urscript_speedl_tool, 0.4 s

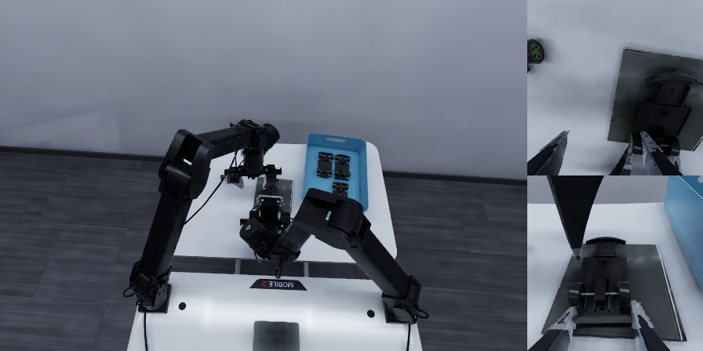R 30 915 470, 5 39 92, 100 1 -6, 49. L -23 882 527, -2 100 -5, 100 2 2, 61. Camera 938, 1 84 54, 100 -1 0

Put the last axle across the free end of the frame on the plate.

speedl(in_tool([0.000, 0.000, 0.000, -0.01, 0.01, 0.01]), a=5) # right
rq_move(142) # right
speedl(in_tool([0.065, -0.094, 0.004, 0.01, 0.02, -0.10]), a=5) # left
rq_move(82) # left
